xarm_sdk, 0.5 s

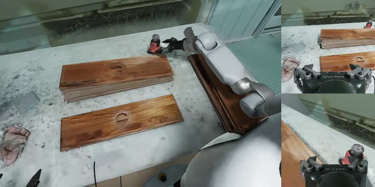R 716 -291 159, 79 36 -49, 46 -88 10, 89. L 304 451 336, 75 -33 -58, -40 -92 1, 102. Camera 88 196 809, 49 -27 -83, -50 -87 -1
right.set_servo_cartesian([715.9, -290.8, 159.2, 168.3, -59.8, 37.9])
right.set_gripper_position(742)
left.set_servo_cartesian([304.4, 450.7, 336.1, 178.7, -54.6, -22.3])
left.set_gripper_position(849)

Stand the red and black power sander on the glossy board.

right.set_servo_cartesian([756.6, -341.6, 164.6, 175.4, -59.4, 26.7])
right.set_gripper_position(753)
left.set_gripper_position(850)
